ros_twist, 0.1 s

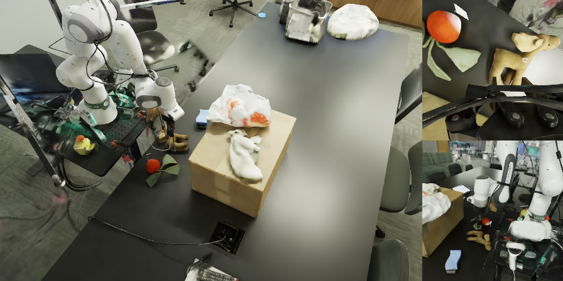R 368 112 139, 1 1 -100, -51 86 0, 50. Camera 1049 -654 1341, -31 53 -79, 86 50 0

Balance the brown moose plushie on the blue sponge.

twist: {linear: {x: 0.030, y: -0.032, z: -0.050}, angular: {x: 0.02, y: 0.03, z: -0.59}}
gripper: {position: 0.050}
